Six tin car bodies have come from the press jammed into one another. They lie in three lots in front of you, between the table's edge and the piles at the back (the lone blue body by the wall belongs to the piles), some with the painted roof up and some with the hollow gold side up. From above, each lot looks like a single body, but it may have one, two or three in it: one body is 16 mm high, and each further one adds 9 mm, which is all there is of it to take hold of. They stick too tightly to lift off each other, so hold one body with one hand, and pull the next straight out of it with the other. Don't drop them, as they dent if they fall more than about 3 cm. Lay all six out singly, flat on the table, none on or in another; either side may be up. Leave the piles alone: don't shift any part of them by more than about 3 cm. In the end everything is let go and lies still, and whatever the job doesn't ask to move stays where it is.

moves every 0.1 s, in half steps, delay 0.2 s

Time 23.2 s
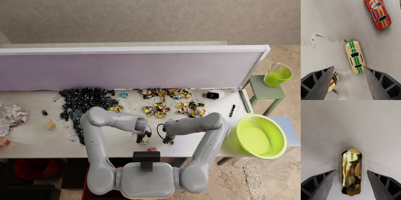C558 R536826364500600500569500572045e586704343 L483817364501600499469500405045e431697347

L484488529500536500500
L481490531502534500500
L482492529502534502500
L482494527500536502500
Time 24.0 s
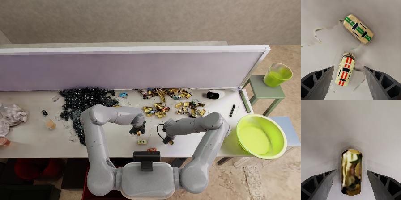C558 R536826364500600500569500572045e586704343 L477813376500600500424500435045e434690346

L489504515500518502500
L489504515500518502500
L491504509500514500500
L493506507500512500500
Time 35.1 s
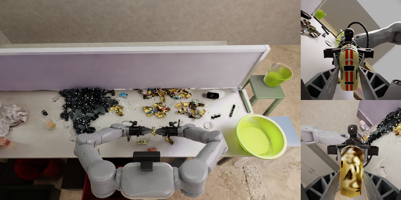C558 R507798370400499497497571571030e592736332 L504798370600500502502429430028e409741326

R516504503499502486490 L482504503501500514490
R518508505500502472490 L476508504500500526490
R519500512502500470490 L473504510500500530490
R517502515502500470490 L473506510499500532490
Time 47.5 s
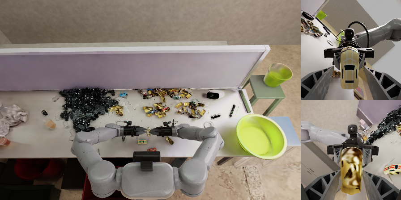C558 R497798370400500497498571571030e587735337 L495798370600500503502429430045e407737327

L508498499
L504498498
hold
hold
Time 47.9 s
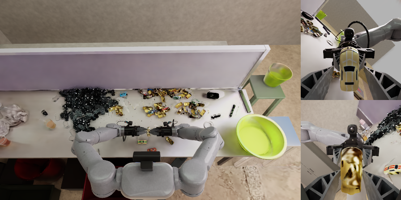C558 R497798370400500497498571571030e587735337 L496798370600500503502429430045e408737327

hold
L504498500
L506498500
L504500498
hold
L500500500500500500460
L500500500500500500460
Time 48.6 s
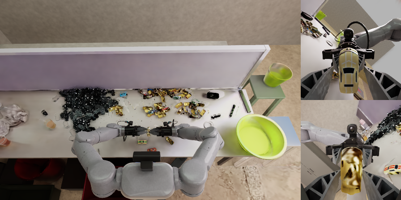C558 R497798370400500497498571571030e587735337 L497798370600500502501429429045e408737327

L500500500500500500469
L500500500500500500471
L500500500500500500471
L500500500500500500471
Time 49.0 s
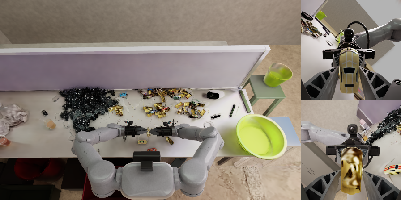C558 R497798370400500497498571571030e587735336 L497798370600500502502429429029e408737327

R504500500 L498500500
R506500500 L494500500
R508500501 L492500499
R512500501 L488500499
R508500499 L490502501
R508500499 L490502501
R510500499 L490502501
R510502499 L490502501
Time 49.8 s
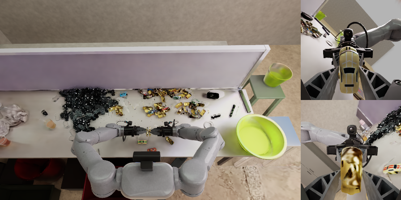C558 R498798370400500497498571571030e587735336 L495798370600499502501429429029e407737327

R506502498 L494502500
R504502498 L496502500
L496502500
hold
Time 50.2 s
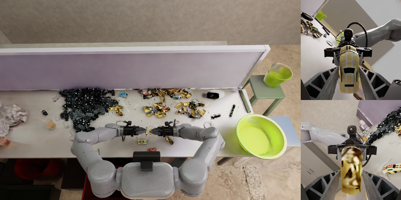C558 R500798370400500497498571571030e588734336 L494798370600499502501429429029e407737327

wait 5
R506502498499500486490 L488504499499500514490
R514506499500500474490 L478508496500500526490
R518500505502502470490 L472502498502500530490
R515502507502502470490 L474502494500500530490
R510498505502500478490 L482498497500500522490
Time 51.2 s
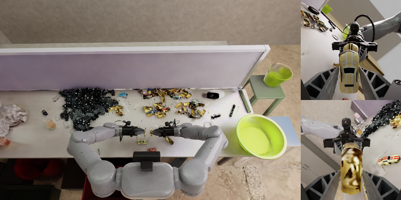C558 R501800370401513497507571570030e591729336 L491800369599513502511430430029e403732326

R508502505502500478490 L482500497500500522490
R510510503502500472490 L478508494500500528490
R508502503504498478490 L482502497502500520490e480478480
R506502504502498478490 L482502495502500522490e480482480
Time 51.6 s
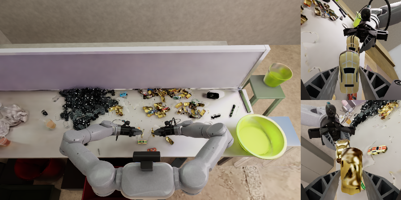C558 R504803370405532498521568570030e594720336 L486802368595532502525432431029e398723323

R506510502502500472490 L480508494500500528490
R502504502502500478490 L486500497500500520490
R502504502502500478490 L484504497500500520490
R506512502502500472490 L479512492500500528490
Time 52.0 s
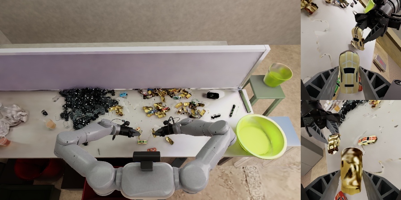C558 R506805370413549497533562571030e595713337 L482804367587549502536438431029e394718320

R500506500502498478490 L484504497502500522490
R498506500502498478490 L486504495502502522490
R502514500502498472490 L481512492500500528490
R498506500502498478490 L486506495500500522490
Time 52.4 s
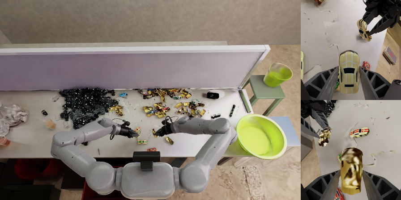C558 R507808370423564498544555571030e594707338 L478807365577564502547445431029e392714318

R498506500502498478490 L486506495500502522490
R502514500500498472490 L482514495500502528490e498498496
R496508500502498478490 L490508495500502522490e498502496
R496508500502498478490 L493508493500500520490
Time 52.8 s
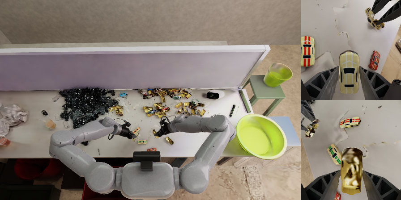C558 R509811370437577498554545571030e591703340 L473810364563578501557455431029e392711318

R500514498500498472490 L485514493502500526490
R496508500502498478490 L490508495502502520490
R492508499502498478490 L493510493500502522490
R498512500502498472490 L487516493500500528490
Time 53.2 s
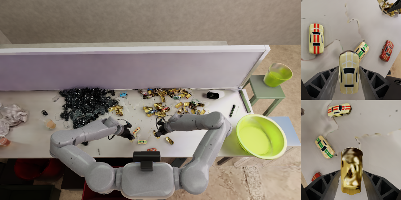C558 R510814370452588498561535571030e585700343 L469813363548588501564466431029e392711319

R492508499502496478490 L495510494500502522490
R492508497502496478490 L494510496498502520490
R498512502502498476490 L492514497500502522490
R494510502502498478490 L494514498500502522490
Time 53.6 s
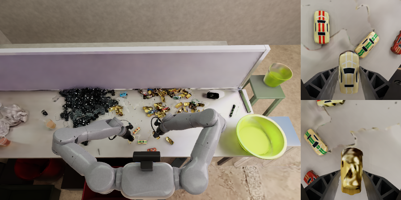C558 R511817370468595499566523571030e578698346 L466816361531595501570478432029e394711322

R494504502501498486490 L500508494499502512490
R494504500501498488490 L502508498501502512490
R498508502501500484490 L496512498501502516490e529486532
R496508502501498484490 L500512496499502516490e535482537
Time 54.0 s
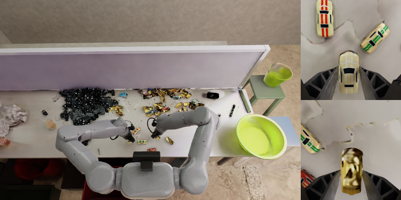C558 R511819370482598499568513572030e571698349 L464819361518598500572487432029e398711326

R494508500501498484490 L492510501501502518490
R496506500501498488490 L496506502501502512490
R494506500500498494490 L500506498500502506490
R496508502500498496490 L498510498500500504490e521486518
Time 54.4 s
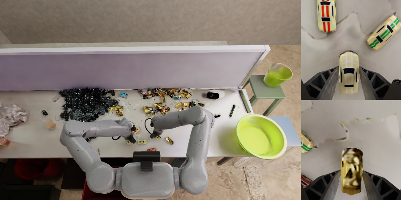C558 R512821370493600499570505572030e565698351 L462821360507600500573495431029e403709332

R498508500500498496490 L498510498500500506490e522484520
R498508500500500494490 L498506504502502506490
R498508500 L500506502
R498508500500498496490 L498508500500500504490
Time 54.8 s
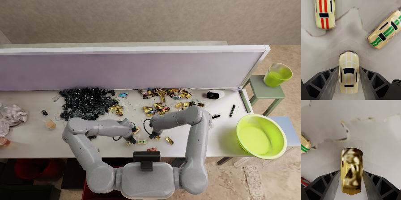C558 R511822370497600499569503572030e562699351 L462823359503600500573497431029e407707335

R500508500 L498510500e521490516
R498504500500500496490 L500506500500502504490e521486516
R500506500 L498504502
R498508502 L500506502
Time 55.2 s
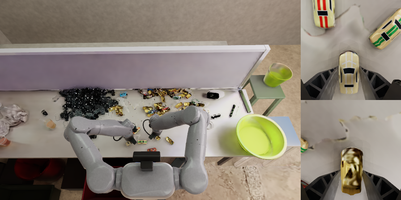C558 R511824370499600499569501572030e560700352 L462825359501600499573499431029e409707336

R498508500 L500508502
R498508500 L502508500
R498508500 L502508500
R498508502 L502508500e511492507
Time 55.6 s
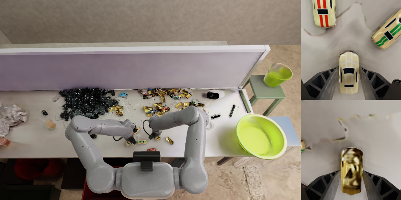C558 R511825370500600499569500572030e559701352 L461826359500600499572500431029e410707337

R496506500500500500517 L502506500502500500517e511490507
R498502500500500500517 L500500502502500500517
R498500500502500502514 L500498500500500500514
hold
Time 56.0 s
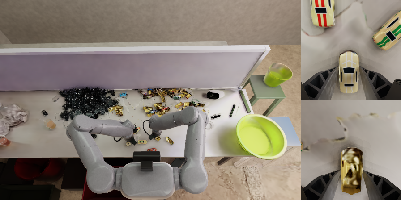C558 R511826370501600499569500572038e559702352 L461828359500600500572500431037e412706338

hold
hold
hold
hold
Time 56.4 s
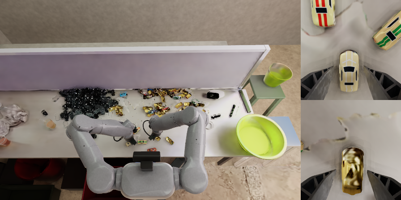C558 R511826370500600500569500572046e559701352 L461827359500600500573500431045e411706338

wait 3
R502478500 L498478500
R504456500 L496454500
R518430505 L482428505
R528416506 L471414506
R534420507 L465420507
R534432505 L463434505
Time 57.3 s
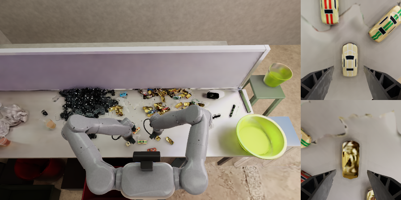C558 R514817370500600500569500572046e563694350 L459817359499600499572500431045e408700335

R530454504 L468454503
R526468504 L476468504e496458480
R514486501 L488484503e506466495
R504496500e496490498 L492492505
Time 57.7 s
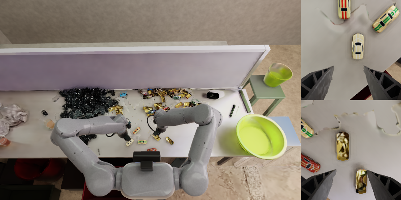C558 R520805370500600500569500572046e570685346 L453805359500600499572499431045e401692327

Re492494501
hold
hold
hold
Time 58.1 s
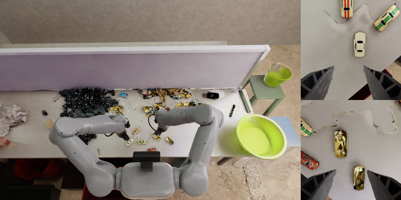C558 R521804371500600500569500572046e571683345 L451804359500600500572500431045e402689327

hold
hold
hold
hold
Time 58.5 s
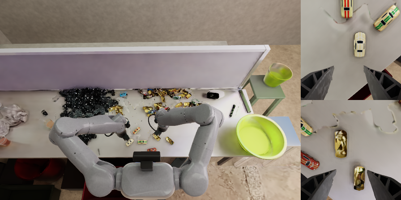C558 R521804371500600500569500572046e570683345 L451804359500600500572500431045e402689327

hold
hold
hold
hold
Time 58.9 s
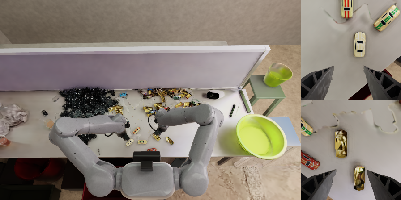C558 R521804371500600500569500572046e570683345 L451804359500600500572500431045e402689327

hold
hold
hold
hold
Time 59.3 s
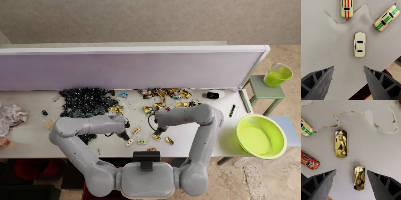C558 R521804371500600500569500572046e570683345 L451804359500600500572500431045e402689327

done
